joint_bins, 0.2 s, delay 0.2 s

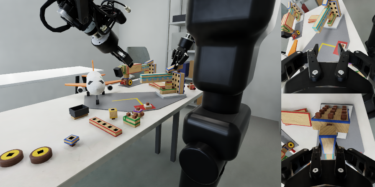R joints 115 -56 -51 124 90 -25 11, 310 -242 178, 34 17 -92, -83 52 -21, 32. L joints -91 59 34 -97 125 27 -28, 318 142 234, 14 -81 -57, -92 10 -37, 50. Camera -131 587 296, 62 -73 -29, -77 -64 0

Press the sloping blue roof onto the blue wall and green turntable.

124 122 126 124 123 136 120 1 128 128 128 128 128 128 128 150
